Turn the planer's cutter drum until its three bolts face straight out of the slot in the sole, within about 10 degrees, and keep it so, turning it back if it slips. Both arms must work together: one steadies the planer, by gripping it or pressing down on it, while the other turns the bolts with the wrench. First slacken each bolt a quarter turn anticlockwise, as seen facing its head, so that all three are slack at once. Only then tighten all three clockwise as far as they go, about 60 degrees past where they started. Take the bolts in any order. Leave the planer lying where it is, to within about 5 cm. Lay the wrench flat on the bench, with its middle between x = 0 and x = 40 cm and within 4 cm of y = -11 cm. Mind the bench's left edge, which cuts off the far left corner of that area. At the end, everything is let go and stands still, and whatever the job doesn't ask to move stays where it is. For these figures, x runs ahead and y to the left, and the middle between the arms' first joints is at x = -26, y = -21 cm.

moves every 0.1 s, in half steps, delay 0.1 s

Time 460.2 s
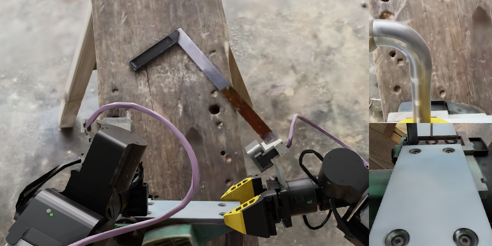C570 R517684278402512482501586551075 L478672289504589546600494502008

L487504486493472544492
L489498493500484518492
L493492502505498495492
L495482519505502487492
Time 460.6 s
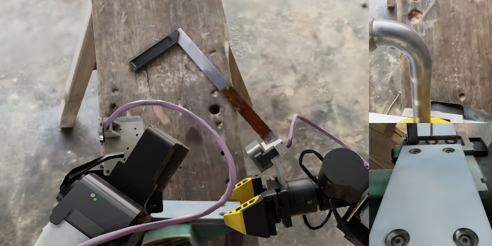C570 R517684278402512482501586551075 L477672289485589544599510512008

L498472534505504489492
L499464547505504497492
L498454557508504500492
L497452555514504501492
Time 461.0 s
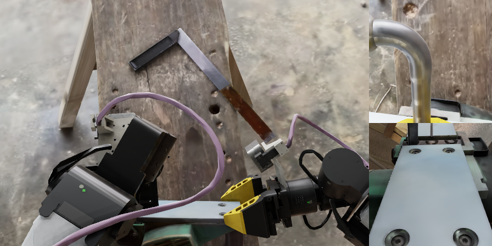C570 R517684278402512482501586551075 L477673289490592538599505512008

L496448550520504501492
L497452545522502501492
L502462535520504501492
L504462534520502501492
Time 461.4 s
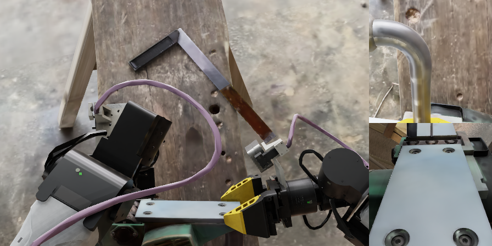C570 R517684278402512482501586551075 L476672292490592537599506512008

L504462534520502501492
L506464532519502498492
L506472526515502498492
L504484516511500499492
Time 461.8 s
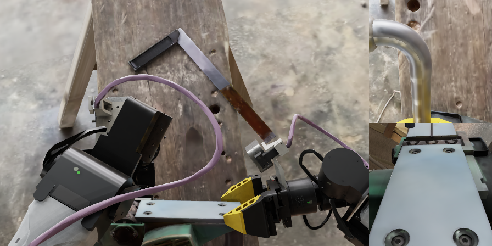C570 R517684278402512482501586551075 L476669294490590542599506511008

L502490507506500499492
L501494502
L500496500
L502496499
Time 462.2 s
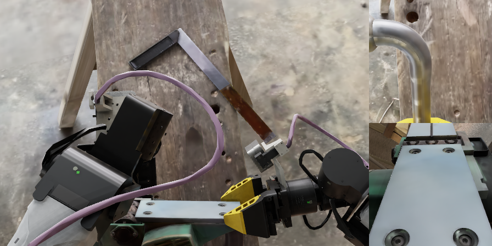C570 R517684278402512482501586551075 L476668296490589545599506511008

L500498498
hold
hold
hold
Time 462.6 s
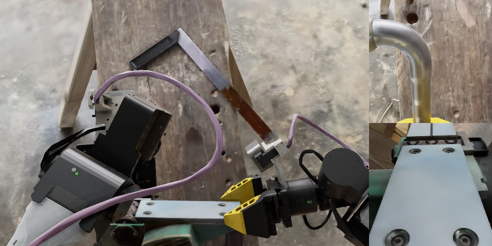C570 R517684278402512482501586551075 L476667296490589545599506511008

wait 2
L499504498500502484492
L497504497499506469492
L493508496501510455492
L499512496500514451492
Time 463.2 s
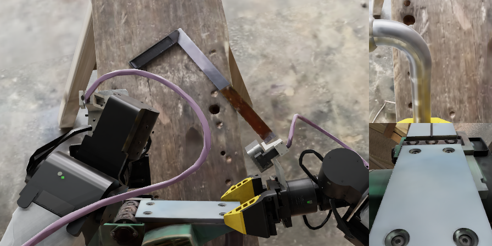C570 R517684278402512482501586551075 L475666296497588547599498512008

L511516497499518446492
L521516499499520444492
L523514499498522442492
L523512499500524440492
